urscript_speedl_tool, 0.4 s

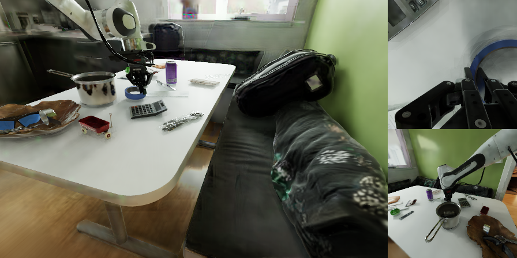R -226 287 831, 13 99 -9, -94 15 30, 12. Camera 324, 1 50 87, 100 -3 0

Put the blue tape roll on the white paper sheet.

speedl(in_tool([0.000, 0.001, 0.022, -0.02, -0.01, -0.03]), a=5)
rq_move(255)
